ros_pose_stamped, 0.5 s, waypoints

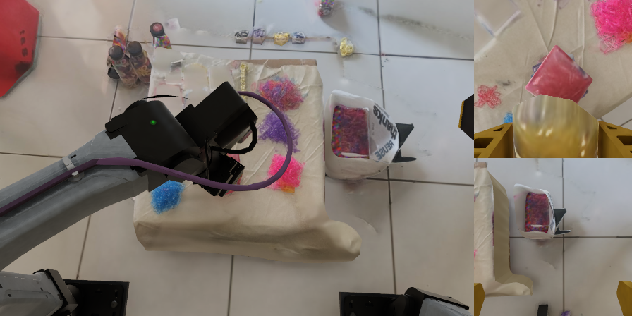R 278 -359 292, 45 -1 -89, -2 -100 0, 93. L 245 40 137, 22 -15 -96, -59 -81 -1, 52. Camera 70 -11 716, 31 2 -95, 4 -100 -1
right_pose: {position: {x: 0.2785, y: -0.3594, z: 0.2923}, orientation: {x: 0.972, y: -0.009, z: 0.234, w: 0.003}}
right_gripper: {position: 0.0930}
left_pose: {position: {x: 0.2449, y: 0.0402, z: 0.1367}, orientation: {x: 0.942, y: -0.308, z: 0.128, w: 0.038}}
left_gripper: {position: 0.0518}

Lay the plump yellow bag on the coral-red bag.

right_pose: {position: {x: 0.2784, y: -0.3592, z: 0.2925}, orientation: {x: 0.972, y: -0.009, z: 0.234, w: 0.003}}
left_pose: {position: {x: 0.2429, y: 0.0374, z: 0.1387}, orientation: {x: 0.940, y: -0.309, z: 0.135, w: 0.044}}
left_gripper: {position: 0.0485}
